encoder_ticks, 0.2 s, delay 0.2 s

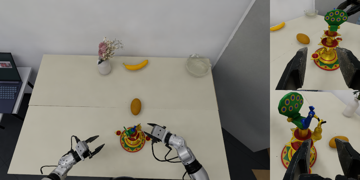R joints -45 -67 21 -14 54 29 38, 328 -80 199, 46 81 -37, 89 -41 22, 35. L joints 4 116 -32 -25 -90 -43 -29, 261 147 201, 62 -76 -17, -77 -63 0, 43. Camera 72 -42 1107, 46 3 -89, 3 -100 -2
1538,1289,2286,1891,2661,2375,2485,35,2091,3373,1683,1759,1022,1554,1717,43

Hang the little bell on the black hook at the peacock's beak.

1564,1260,2266,1880,2674,2365,2498,35,2091,3373,1683,1759,1022,1554,1717,44
